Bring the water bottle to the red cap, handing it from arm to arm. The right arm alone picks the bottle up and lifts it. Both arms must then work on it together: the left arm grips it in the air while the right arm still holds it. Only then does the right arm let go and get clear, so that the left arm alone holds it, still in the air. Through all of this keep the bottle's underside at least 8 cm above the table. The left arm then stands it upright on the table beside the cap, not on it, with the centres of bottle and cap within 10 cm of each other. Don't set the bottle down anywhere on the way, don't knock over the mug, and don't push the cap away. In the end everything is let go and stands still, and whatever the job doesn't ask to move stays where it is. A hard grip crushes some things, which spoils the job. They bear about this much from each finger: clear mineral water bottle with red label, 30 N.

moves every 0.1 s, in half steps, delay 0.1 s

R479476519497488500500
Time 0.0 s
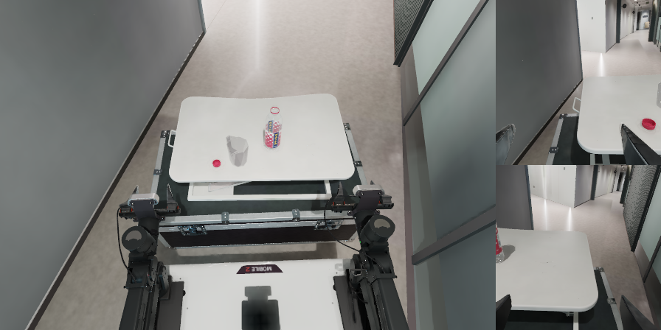C556 R580690356501509600600494499088 L424683352495496600600507506088

R456452539496476499500
R446434552502470501500
R446438554504472501500
R452452554503476500500
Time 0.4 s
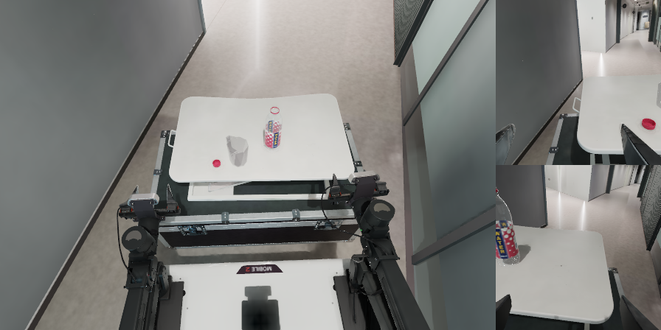C556 R572684364488513598599495513088 L424683352495496600600507506088

R452462557503476500500
R453470559503476500500
R451474558503476500500
R450482560503478500500
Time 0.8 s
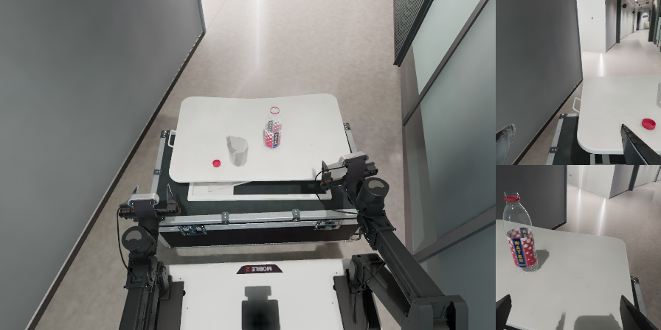C556 R563681377473517595596496529088 L424683352495496600600507506088

R451490561504478501500
R453496559503480502500
R452502557504480501500
R451508555504480501500
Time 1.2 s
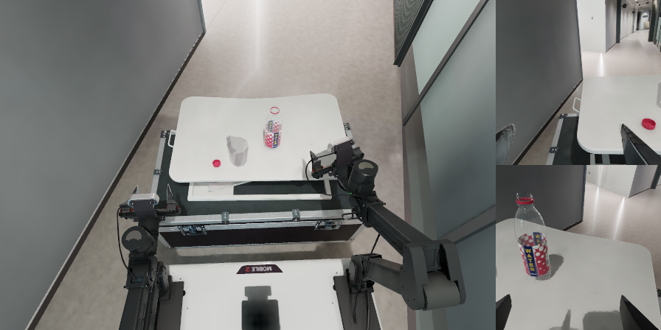C556 R555684388461518590592497540088 L424683352495496600600507506088

R453514552502480501500
R453518549503480502500
R453526547503480502500
R454528542503482500500
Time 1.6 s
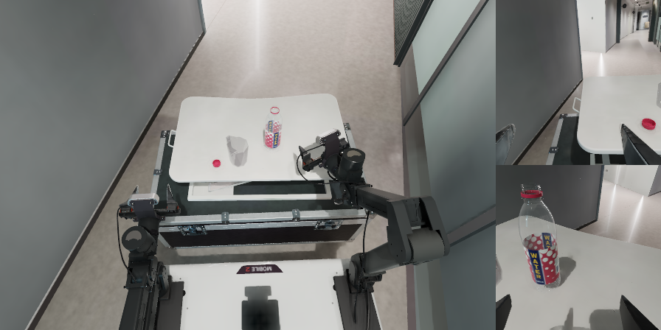C556 R547691398451520585587499550088 L424683352495496600600507506088

R454530538504482501500
R456536536504482501500
R459538532502482501500
R471518520504488501500
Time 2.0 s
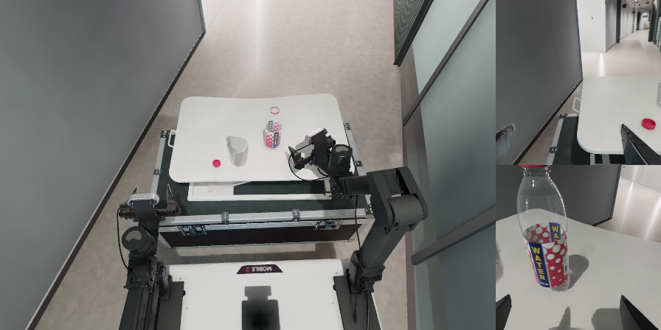C556 R540700404444521580582500557088 L424683352495496600600507506088

R476512511504490501500
R477514510504490501500
R477518510503490502500
R481512508503492502500
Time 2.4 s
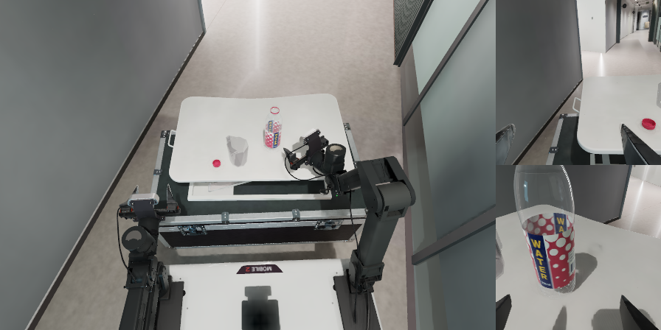C556 R537705406440521577579501561088 L424683352495496600600507506088

R482506506504494501500
R486502504504494501500
R486504504502494501500
R488504503502494501500
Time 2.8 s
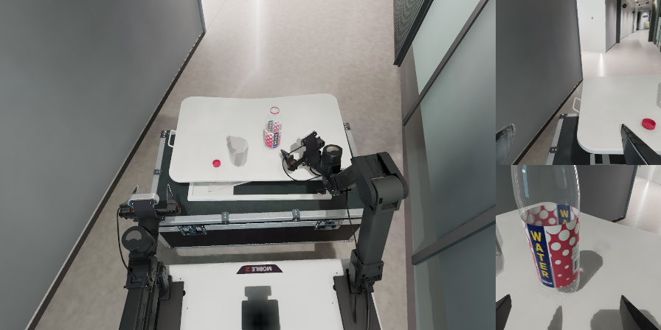C556 R535708407438521576578501563088 L424683352495496600600507506088

R488504503
R488502503504494501500
R489496501
R493492499
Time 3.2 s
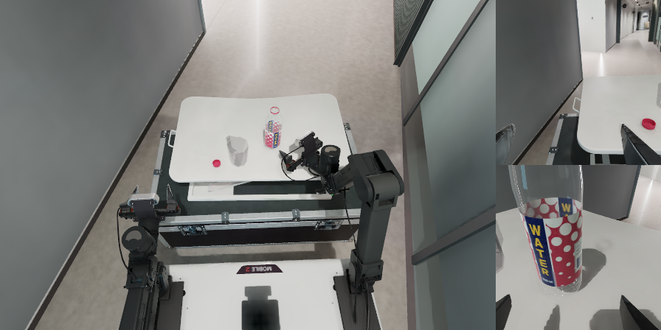C556 R534710408437521575577501564088 L424683352495496600600507506088

R494490501
R496492499
R496492499
R496492499
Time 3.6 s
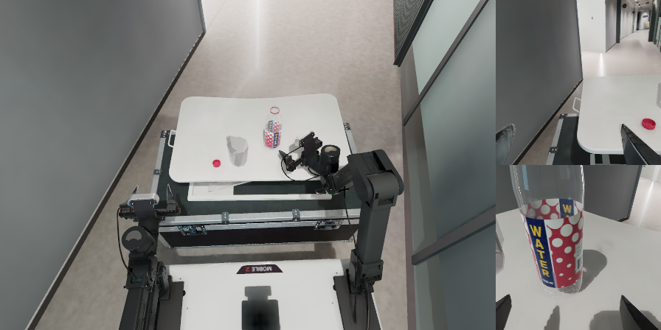C556 R534709408437520575576501565088 L424683352495496600600507506088

R496494499
R496496499
R497496500
hold
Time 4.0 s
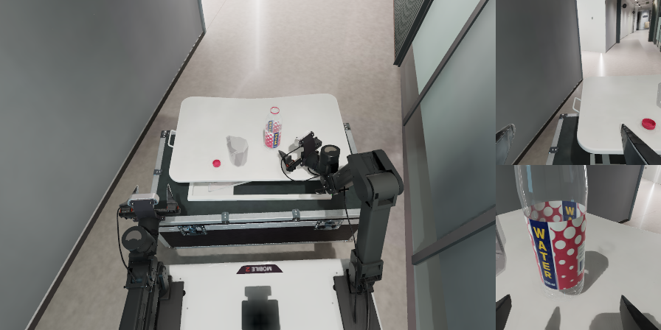C556 R533709408436520574576501565088 L424683352495496600600507506088

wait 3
R482502506
R463506514498502499500
R458514523
R465518531494504501500
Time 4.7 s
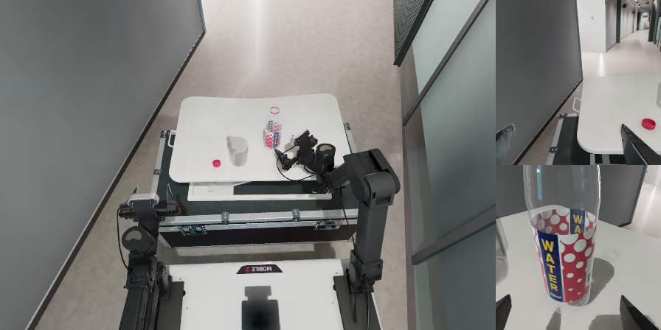C556 R527708410435519574575499566088 L424683352495496600600507506088

R474520533494504501500
R479518529
R483516525
R493512515
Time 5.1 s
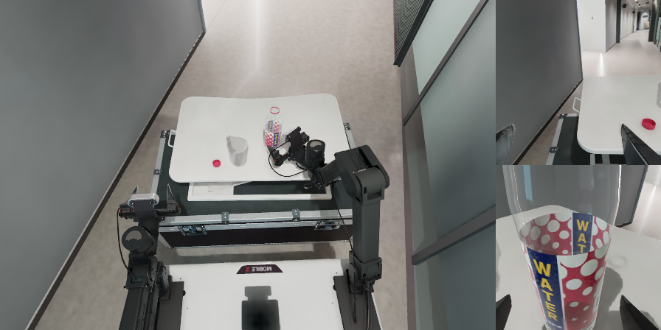C556 R522710416436519574576500565088 L424683352495496600600507506088

R493512512
R494512513
R492514514
R493512512
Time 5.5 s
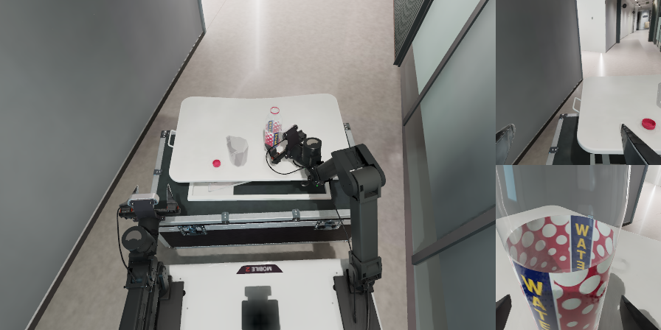C556 R520711419436519574576500565088 L424683352495496600600507506088

R493512512
R493512512
R495512509
R499510504496502499494
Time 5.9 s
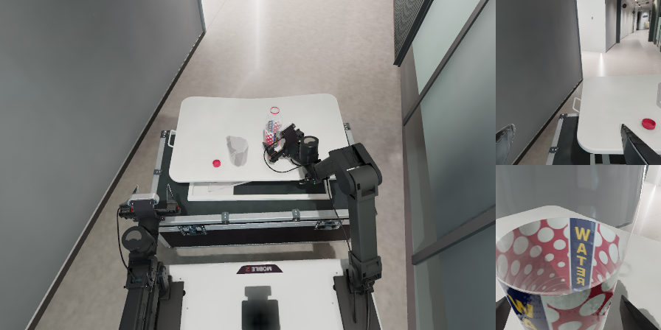C556 R518712420436519574576500565087 L424683352495496600600507506088

R502510501497502500494
R504510501497502500488
R503506502497502500488
R503504502497502500488
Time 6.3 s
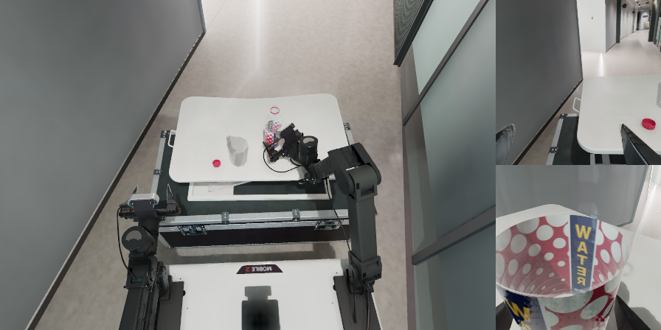C556 R518712420436520574576500565072 L424683352495496600600507506088

R502506501497502500488
R503504500497502500488
R502504501498502499488
R500502500500500500488
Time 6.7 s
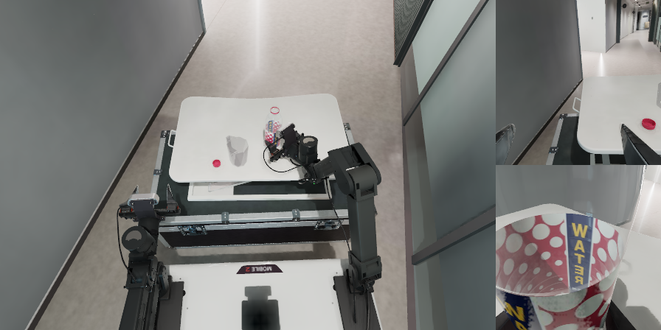C556 R519712421437520575576500565063 L424683352495496600600507506088

R500502500500500500494
R500502500500500500494
R500502500500500500494
R500502500500500500504
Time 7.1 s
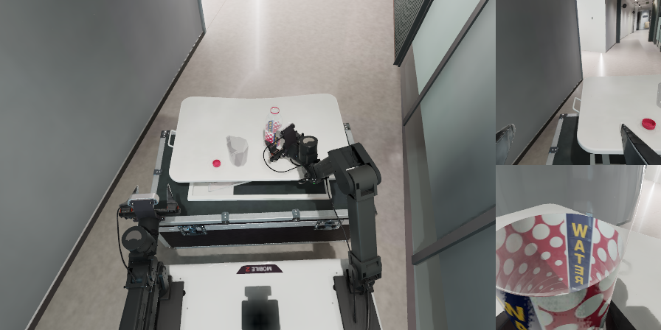C556 R519712421437520575576500565063 L425683352495497600600507505088

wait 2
R500492500 L516476505496510502500
R500484500 L532450511492518504500
R500482500 L537446512495520503500
R498472499500496500500 L539452516492520504500
R498462499502492501500 L542452521489522504500
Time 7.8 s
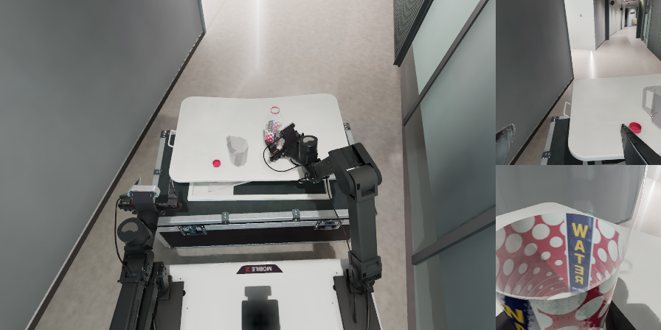C556 R519712420437523574576501564063 L430675355504502600600508496088

R497454498503490502500 L547440525491526505500
R496454499508490503500 L534460515493520505500
R493442502510488503500 L536464519492520504500
R490430503512484504500 L543460526489522504500
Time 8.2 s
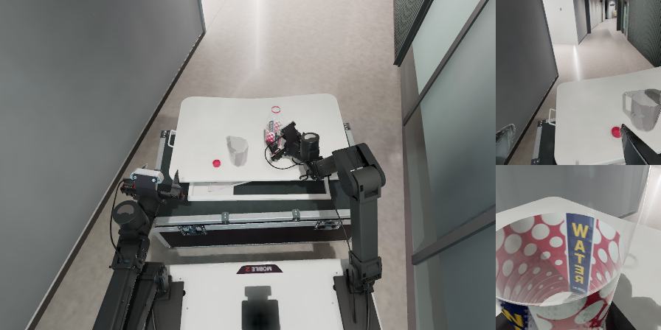C556 R520712420435527571574504567063 L437666359517508598598510482088

R490420503515482504500 L551448533492526504500
R489420504519486505500 L537464522495520503500
R488410506522486507500 L537470524495518503500
R488404506522484507500 L546466532492522504500
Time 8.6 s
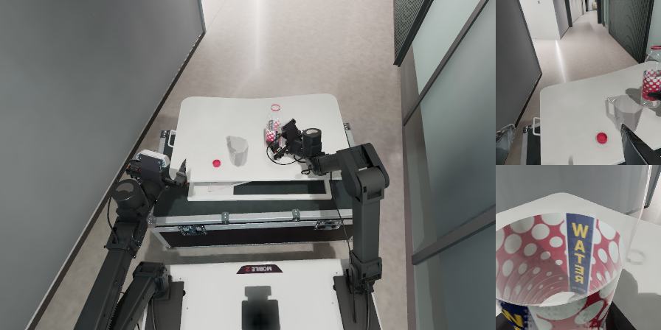C556 R519710419430530565570507571063 L444658364529513595595510470088

R489398504522482507500 L554458538492526504500
R489406504523484506500 L537470524493520502500
R488410503523484506500 L540476527493518502500
R487410500521482506500 L549476534493522502500
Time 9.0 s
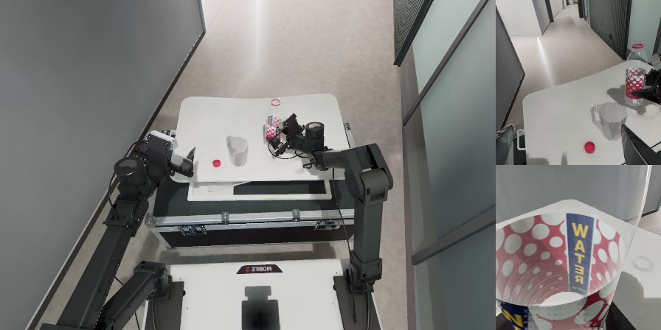C556 R518705419426529561565507576063 L452652371540519590590510458088

R487404500521482506500 L557470541493526502500
R489408501522484507500 L540478527496520502500
R488410498522484507500 L543484526494520501500
R487412497521482506500 L554484535493522502500
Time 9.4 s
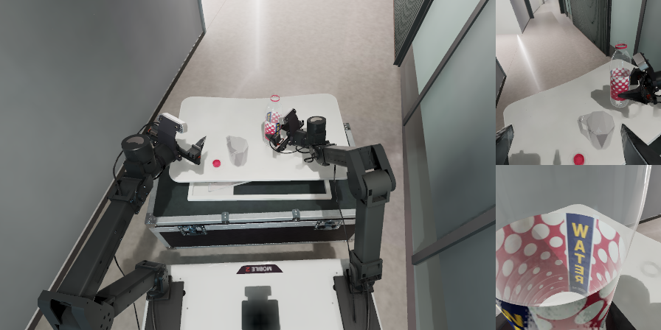C556 R518700419422528556560508580063 L460648379551523583584508446088

R485404496521480506500 L563482543493526502500
R487410497523484506500 L544488528494518501500
R488412493522484507500 L546494526494518501500
R486412492521482506500 L553494532493522502500
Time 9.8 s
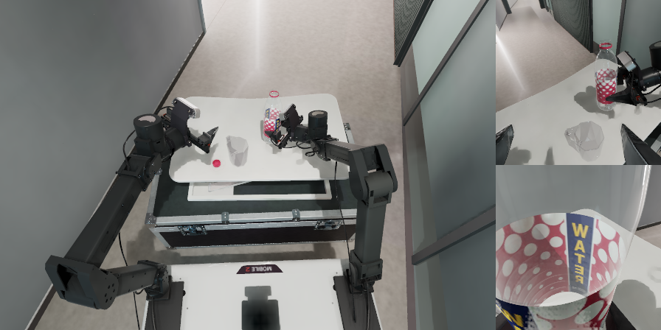C556 R516695418418528550554509584063 L471646387561528574576506435088

R485406490521480506500 L564496541493526502500
R486412492522482507500 L545498523494520501500
R483414489522482507500 L547502522496518499500
R481418485519480505500 L557502528496522499500
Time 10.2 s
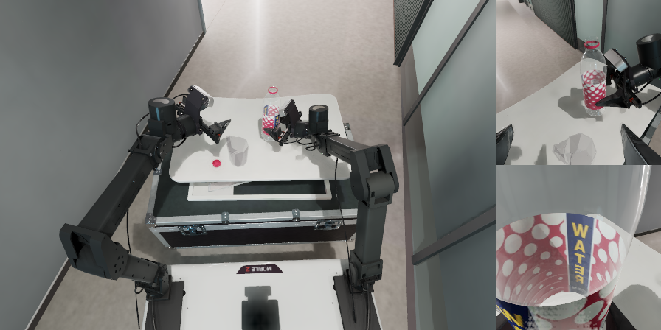C556 R515690417414527544548509587063 L481647394570531565567503426088

R478414483519480505500 L565508534493524499500
R480418484521482506500 L548506520494520501500
R478424483521482509500 L540506511496516499500
R481430482519484508500 L538504510497514500500
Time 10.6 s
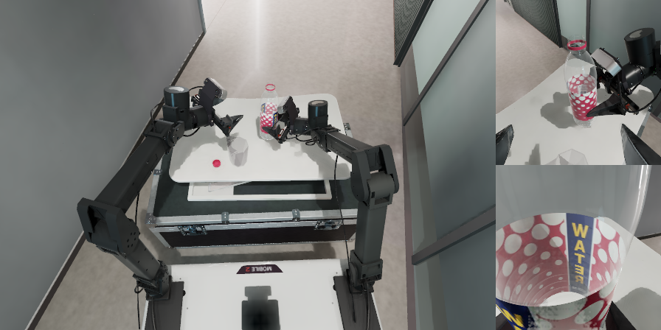C556 R513686416412527540543509590063 L489649399576533556560500420088

R481432482519484508500 L535508510497514500500
R482434483519486508500 L529506505497512500500
R483432486521486506500 L523502503498510499500
R484434488521486506500 L519500502498510499500
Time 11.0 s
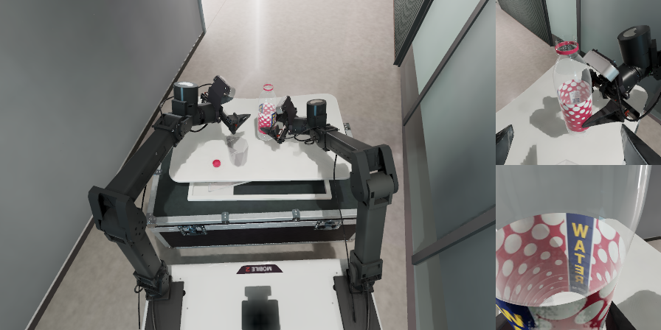C556 R511686415411527537540510591063 L494651402578535552555499417088

R486434486521488509500 L518498499498510499500
R486438486519488508500 L518500499498508499500
R487438487519488508500 L518498499498508499500
R487436487519488508500 L517500501498508499500
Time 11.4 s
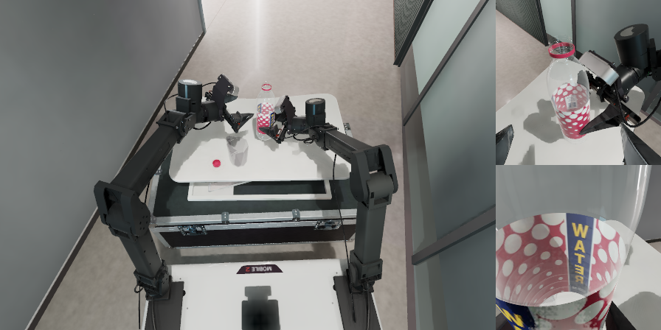C556 R510685414410527535539510592063 L497652403580535548552498415088

R489436488519488508500 L511498499501506498500
R490438490519488508500 L507496495
R490438490519490508500 L503492492
R492440491519490508500 L503494492
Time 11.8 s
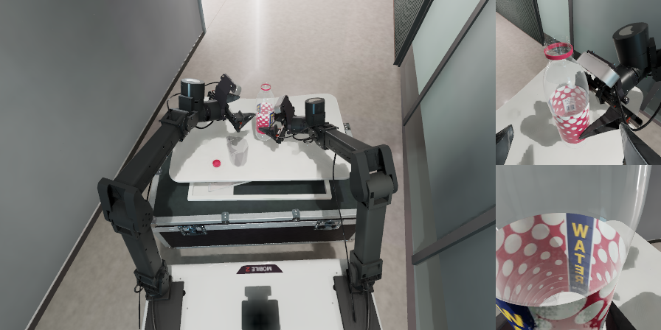C556 R509684414410526534538510592063 L498653404581535547552497414088

R492440491519490508500 L503492492
R493448492518492507500 L502490494
R497466495512496504500 L501492496
R498488499 L501494498
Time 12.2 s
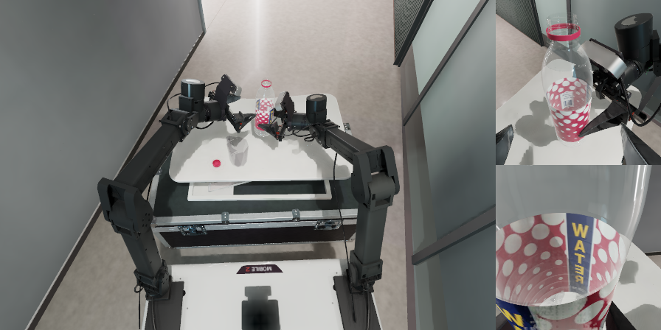C556 R508677413407520532533503594063 L499652403581535546550497414088

hold
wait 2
L523508516498500503500
L545514531498500506500
L551528536497500508500
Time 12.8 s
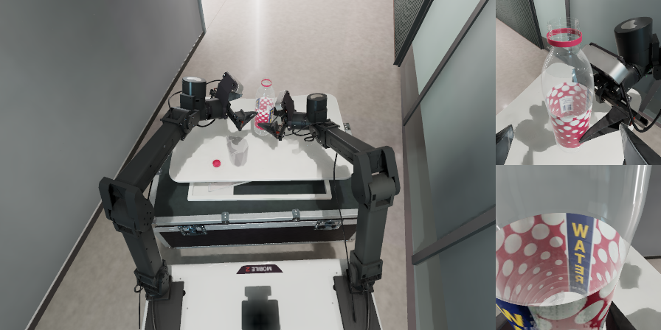C556 R508677413407520532533503594063 L505652406582535545549499413088

L538534533497498508500
L528526525498496503500
L523520523
L518516522
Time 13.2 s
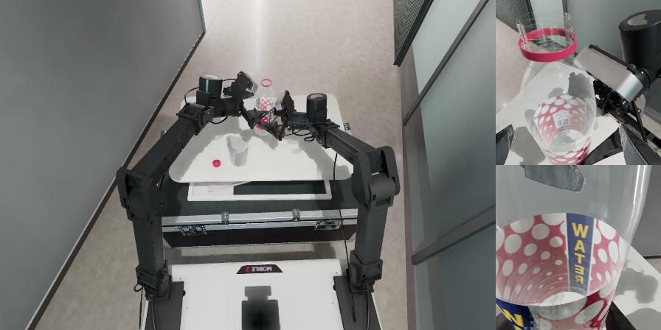C556 R508677413408520532534503594063 L510656410581537545549499413088

L516512518
L513510516
L512510514
L512512514
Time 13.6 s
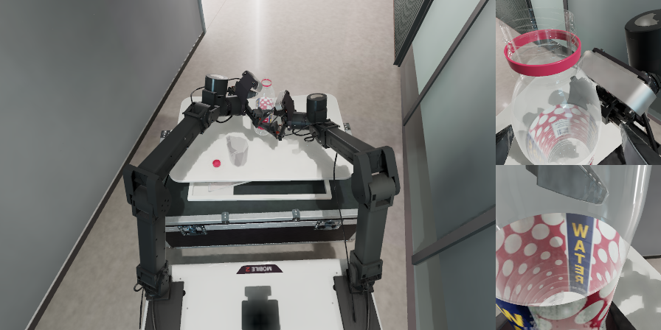C556 R508677413408520532534503594063 L513657411581537545549499413088

L510512516
L509512515
L504510511499496502494
L501508508499498502494
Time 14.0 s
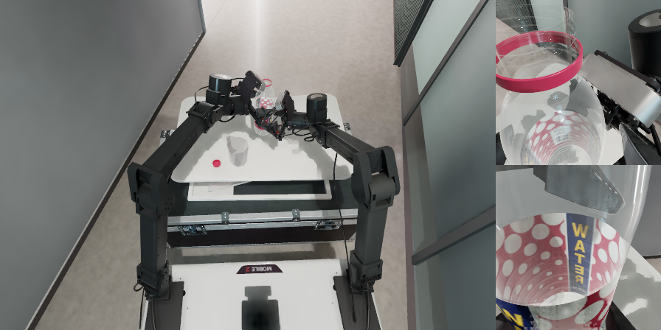C556 R508677413408520532534503594063 L515658413581537545549499413086

L498506506499498502488
L498508506498498503488
L499510504498498503488
L498510503496498502488
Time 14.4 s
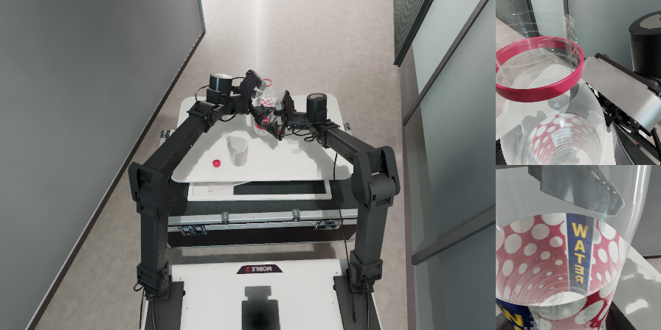C556 R508677413408520532534503594063 L515658413581537545549500413070

L498510503499498502488
L500508500497498500488
L501506498497500500488
L500504500499500502494
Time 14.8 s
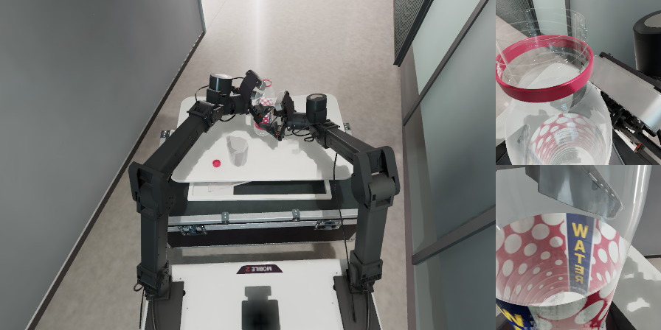C556 R508677413408521532534503594063 L515658414581537546550500413063

L500504500499500502494
L500504500499500502494
L500504500499500502504
L500504500
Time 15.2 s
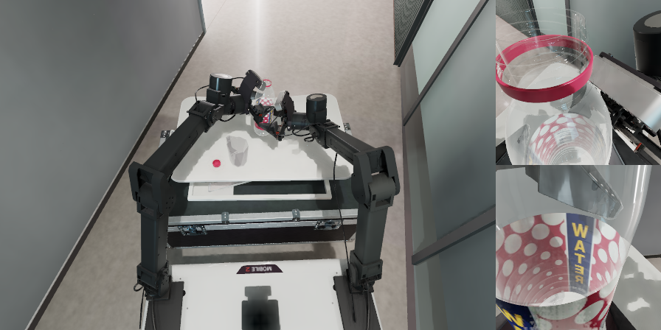C556 R508677413408521532534503594063 L515658414581537546550499413063

hold
hold
hold
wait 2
R500498500502500501526
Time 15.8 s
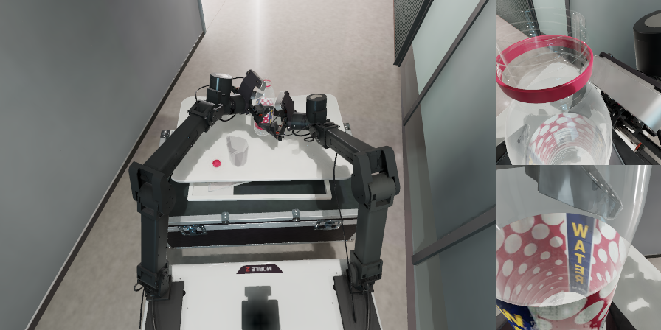C556 R508676413407520532533502594067 L515659414580539546550499413063

R502498501502500501526
R502514501494502498517 L502486501
R501542498484502495500 L505442504517502488500
R500534500488502496500 L505440504517502488500
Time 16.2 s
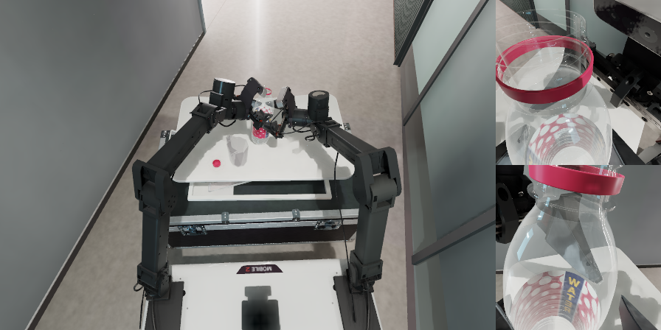C556 R508673413407517533533499594087 L514666413578545544551495414063

R500528500491502498500 L504450501513502490500
R500518500494502498500 L502470497508502493500
R523504493 L502490497
R547494483
